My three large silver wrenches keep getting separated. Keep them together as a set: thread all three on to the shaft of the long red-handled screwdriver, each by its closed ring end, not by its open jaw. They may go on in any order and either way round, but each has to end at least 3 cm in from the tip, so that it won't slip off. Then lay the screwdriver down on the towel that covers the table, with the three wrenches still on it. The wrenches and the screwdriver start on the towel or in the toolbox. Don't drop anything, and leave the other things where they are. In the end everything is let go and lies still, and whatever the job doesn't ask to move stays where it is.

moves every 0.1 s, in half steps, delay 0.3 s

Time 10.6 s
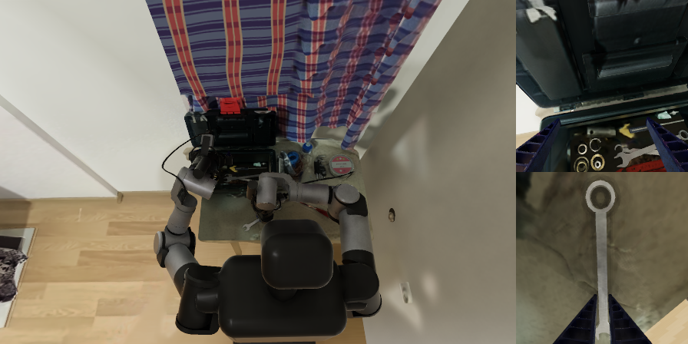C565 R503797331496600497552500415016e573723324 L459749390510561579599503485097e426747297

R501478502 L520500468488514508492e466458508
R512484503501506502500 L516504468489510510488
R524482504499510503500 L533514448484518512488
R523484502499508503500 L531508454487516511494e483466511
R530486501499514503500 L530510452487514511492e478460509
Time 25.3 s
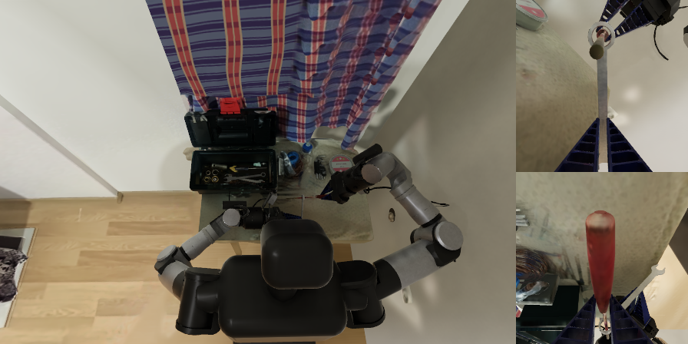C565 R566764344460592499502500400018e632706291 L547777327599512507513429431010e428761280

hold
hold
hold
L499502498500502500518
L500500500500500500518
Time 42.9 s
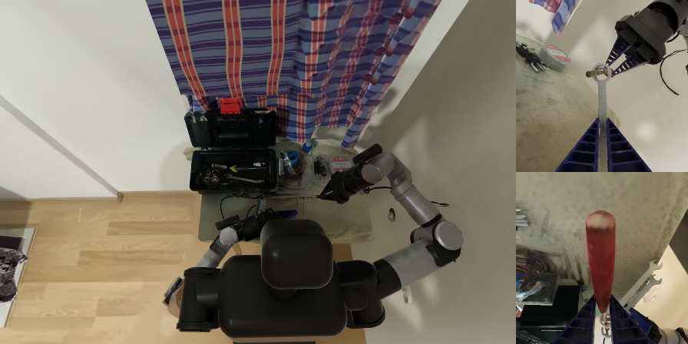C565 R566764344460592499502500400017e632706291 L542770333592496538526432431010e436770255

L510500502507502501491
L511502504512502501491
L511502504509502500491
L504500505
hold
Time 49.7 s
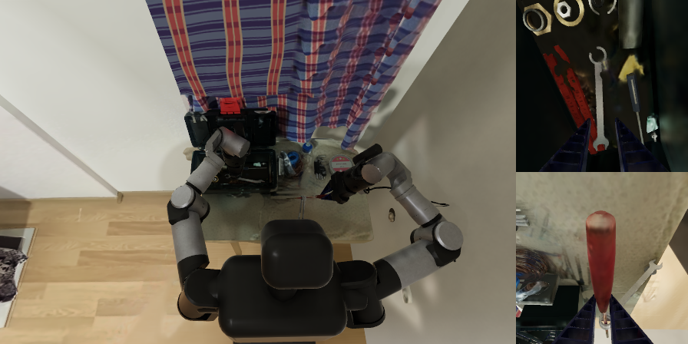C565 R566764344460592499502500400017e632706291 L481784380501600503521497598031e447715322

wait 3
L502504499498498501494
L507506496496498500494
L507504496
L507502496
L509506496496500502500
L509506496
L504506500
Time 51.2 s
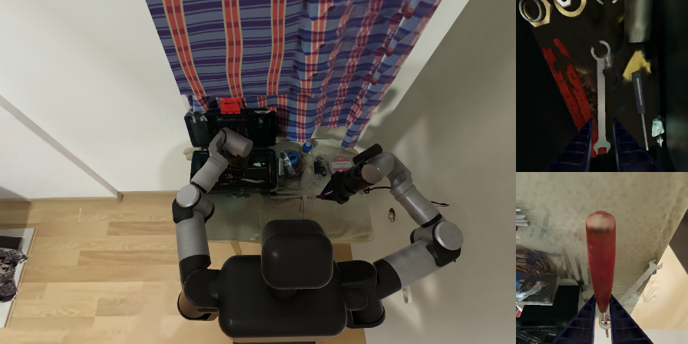C565 R566764344460592499502500400017e632706291 L483787379500600500520500598026e451716322

L499508503
L498512501
L499512498
L500510500
L503512501
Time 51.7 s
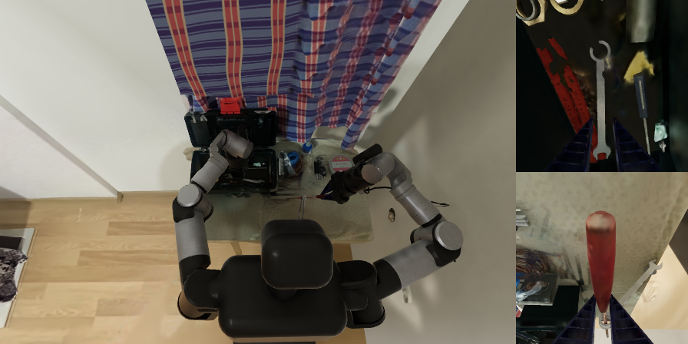C565 R566764344460592499502500400017e632706291 L483790379500600500520500598026e451716322

L502510499
L499512498
L500512500
L502512499
L502510499
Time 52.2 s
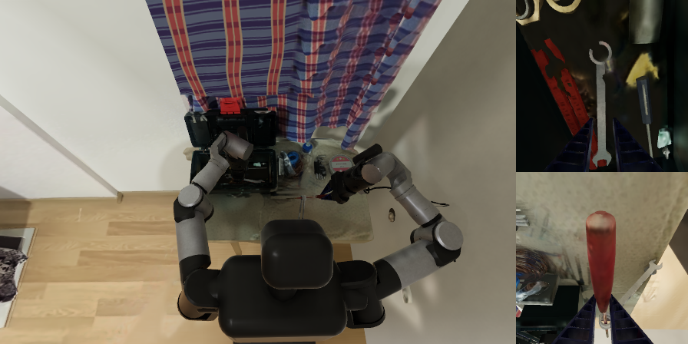C565 R566764344460592499502500400017e632706291 L483793379500600500520500598026e451717322

L500512500
L500512500
L501510497
L499508498
L500508500
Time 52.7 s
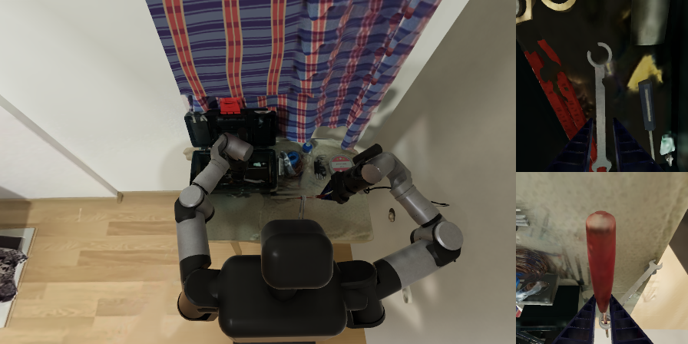C565 R566764344460592499502500400017e632706291 L483795379500600500520500598026e452718322

L500508500
L500500500
hold
hold
hold
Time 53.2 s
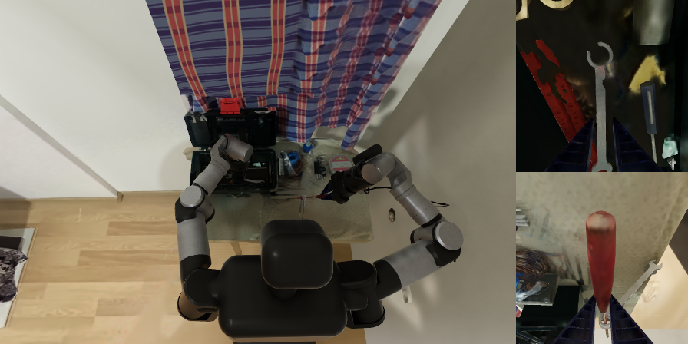C565 R566764344460592499502500400017e632706291 L483796379500600500521500598025e452719322

L500500500500500500493
L500500500500500500493
L500500500500500500478
L500500500500500500481
L500500500500500500491
L500500500500500500490
L500500500500500500490
L500492500
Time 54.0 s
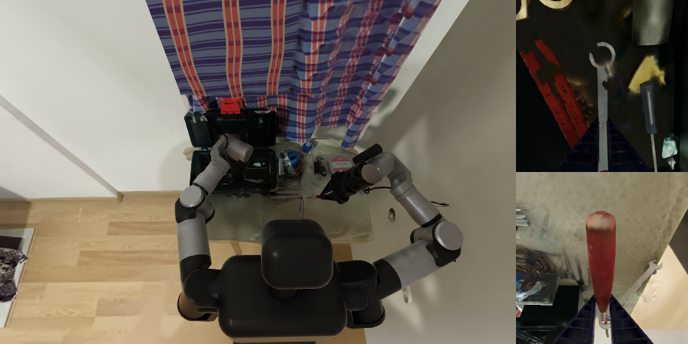C565 R566764344460592499502500400017e632706291 L483796379500600500521500598011e452719322

L500484500
L500468500
L504456503
L504446503
L504438503
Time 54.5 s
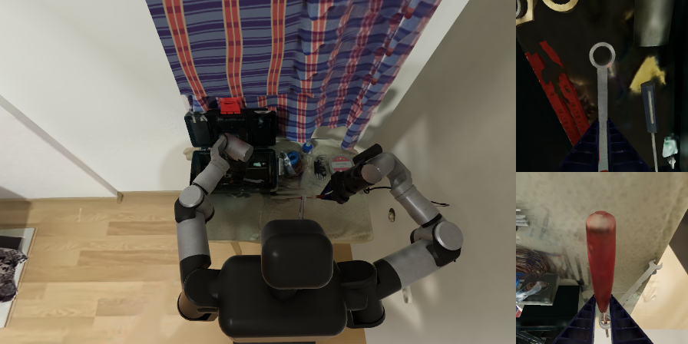C565 R566764344460592499502500400017e632706291 L483794378499600500520500598011e451717322

L502460504
L504484505
hold
hold
L503496501
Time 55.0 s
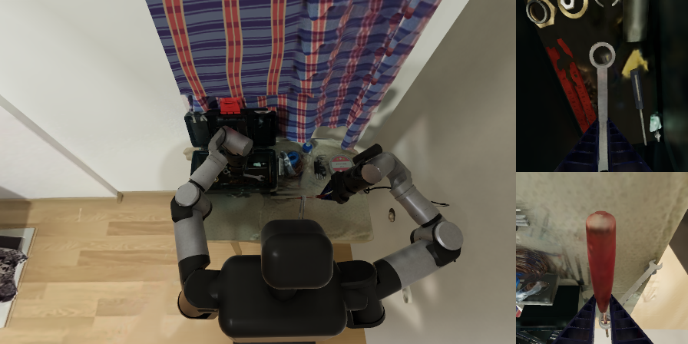C565 R566764344460592499502500400017e632706291 L483784379500600500520500598011e450713323

L503496501
hold
hold
hold
hold
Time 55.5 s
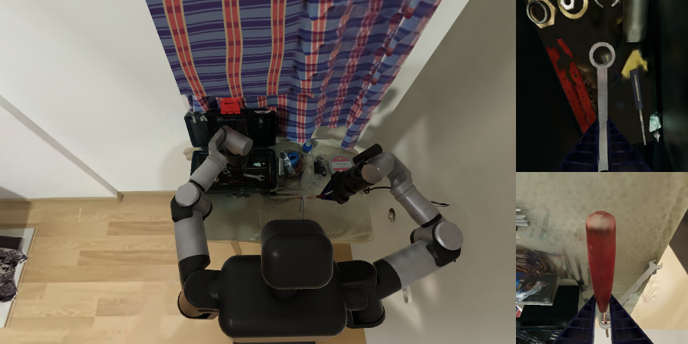C565 R566764344460592499502500400017e632706291 L483784379500600500520500598011e451712323

L499486503
L497472504
L499458507500506496490
L498450510501512493490
L500444509505520487490
L505442506506528479490
L508446498506530479490
L513450494507528479490
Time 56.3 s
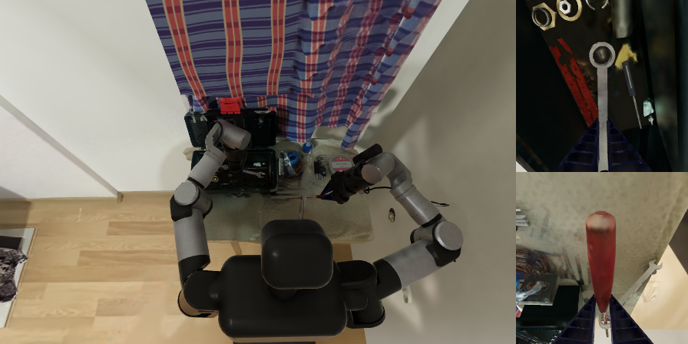C565 R566764344460592499502500400017e632706291 L484773380506600501531498595011e449708323

L514462487507530479490
L514472482508530480490e454492487
L517480476510530480490e447498483
L514484473514528482490
L519492466513528480490
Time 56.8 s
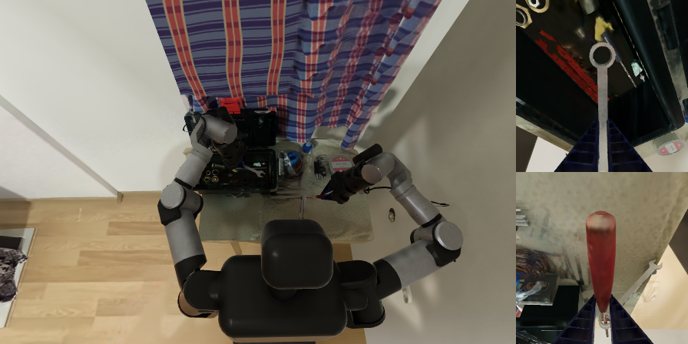C565 R566764344460592499502500400017e632706291 L488761377527596502555483582011e440706320

L522496463515530480490
L523500460515530480490
L524500457517528480490
L525502456517526480490
L525502455517528480490
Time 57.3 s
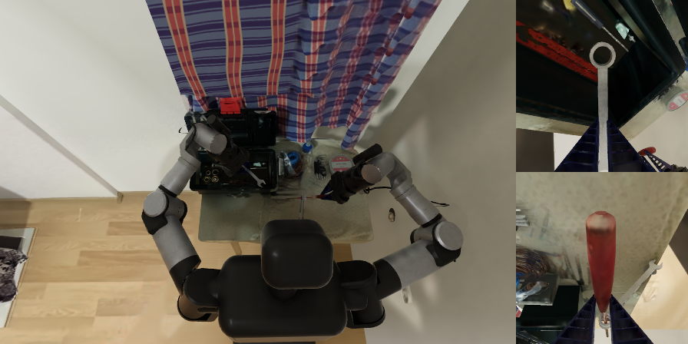C565 R566764344460592499502500400017e632706291 L494758369545589504570462561011e428709315

L525502456519526480490
L524502457522524481490
L525504456522524481490
L525504456522524481490
L525506459523522482490
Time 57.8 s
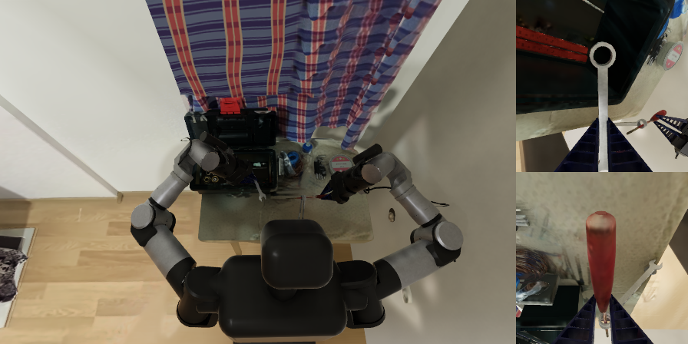C565 R566764344460592499502500400017e632706291 L501758357563577507572438531011e417717306

L525506459524522481490
L525508461524522481490
L525512464524520481490
L524514466526518481490
L525516465526516481490
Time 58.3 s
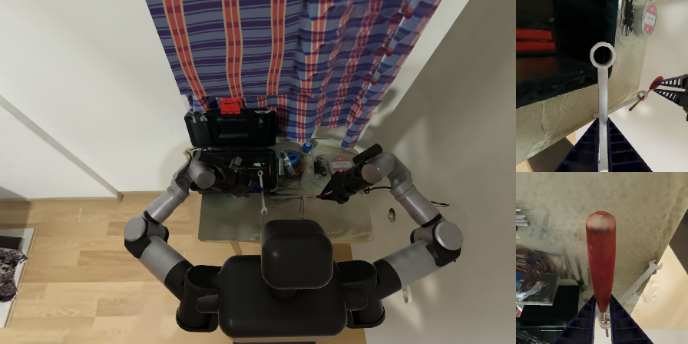C565 R566764344460592499502500400017e632706291 L508759348576565508565424502011e411725298

L524522468526516481490
L522526472526516481490e507562459
L520530477526514481490e512566456
L521530479528512480490
L519530484529510482490
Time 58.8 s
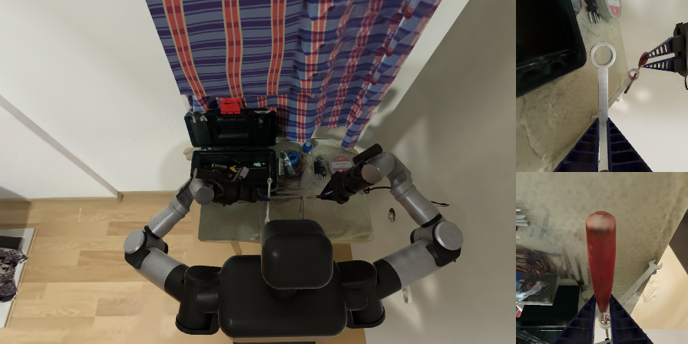C565 R566764344460592499502500400017e632706291 L514763340587548508548417471011e410737289

L514530489525508483490
L508520494514504489490
L506516495513502489490
L507514496519504489490
L506518495515504490490
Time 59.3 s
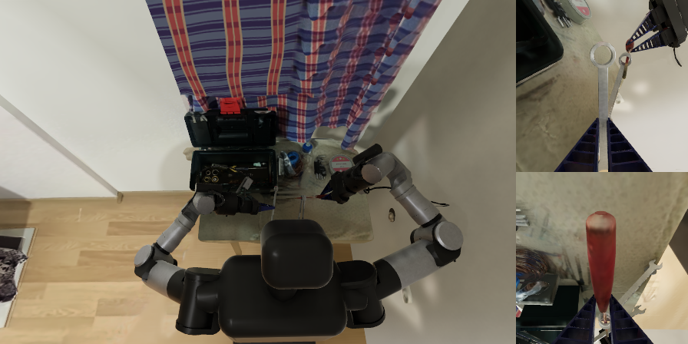C565 R566764344460592499502500400017e632706291 L519770336594532509532421447011e414750279

L505514496510502493490
L503512496508502494490
L503512496506502495490
L505512496505500496490
L505510496505500496490
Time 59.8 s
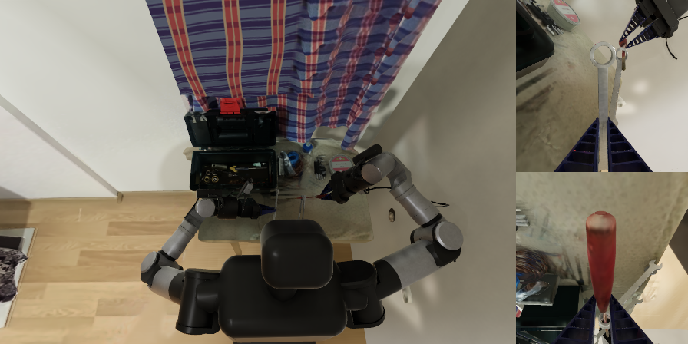C565 R566764344460592499502500400017e632706291 L520773335597523509524428435011e418756275

L502506499
hold
hold
hold
hold
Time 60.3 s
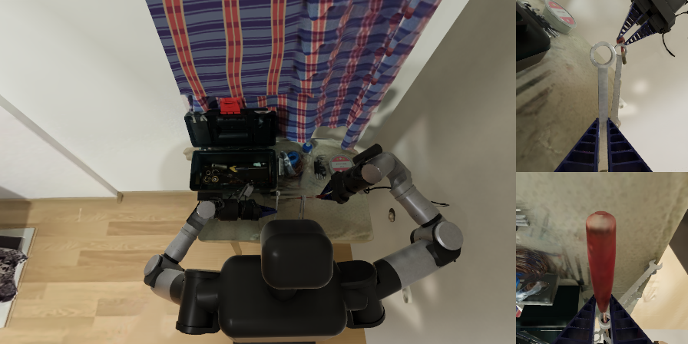C565 R566764344460592499502500400017e632706291 L521775335597520510521429432011e420758273

L503500492
L504498485
L508496476
L510496471
L512496474
L513498480499500503490
L515500490
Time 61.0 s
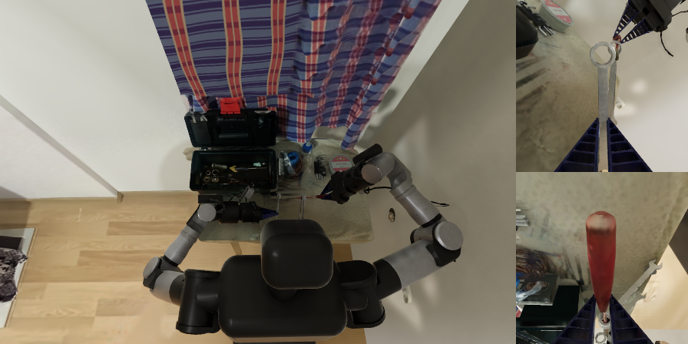C565 R566764344460592499502500400017e632706291 L523774330598520510521429433011e419758271

L516500497
L519500502
L522500500
L528500502
L532500502
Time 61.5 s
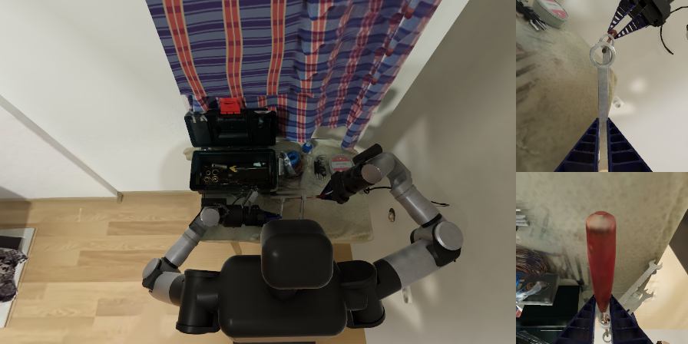C565 R566764344460592499502500400017e632706291 L526774328597521510522429433011e419758271

L537500502
L537500502
L530500503
L522502505503502501490
L518504505504502500490e521512506
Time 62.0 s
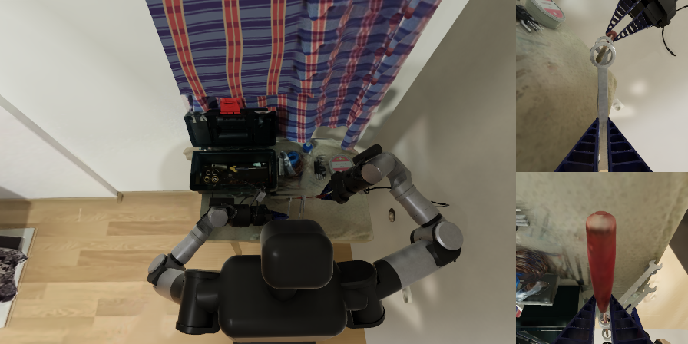C565 R566764344460592499502500400017e632706291 L535774328597521510522429433011e423760274

L516504506506502499490e519512502
L513504505506500499490
L511504504
L511502504507502501490
L510504506512504501490
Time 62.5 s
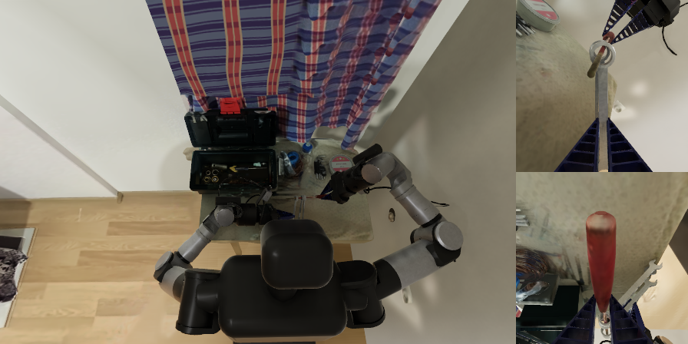C565 R566764344460592499502500400017e632706291 L539775329597521509521432430011e427762276

L507504505510502502490
L504504503
hold
hold
hold
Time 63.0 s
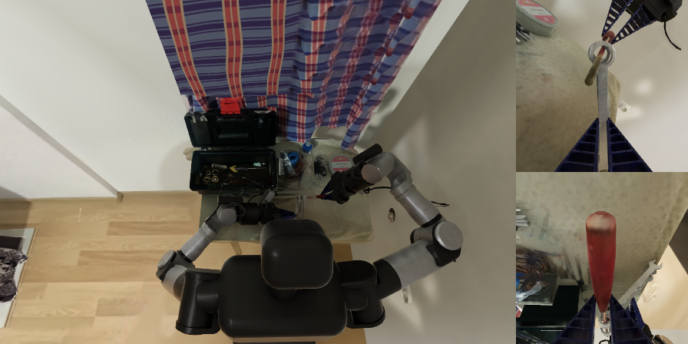C565 R566764344460592499502500400017e632706291 L541776330597521509521436426011e429763277

L502498499500500500517
L500500500500500500517
L500500500500500500513
hold
hold
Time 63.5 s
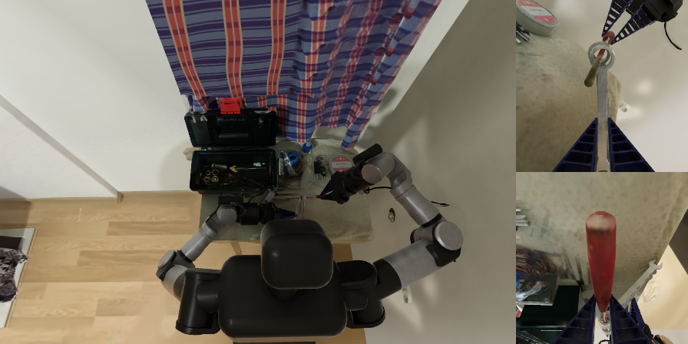C565 R566764344460592499502500400017e632706291 L541775330597521509521436426025e429763277

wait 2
L493500499
L487500500
R500504504 L472500498
R498508510 L465500497
R496518520 L454492498
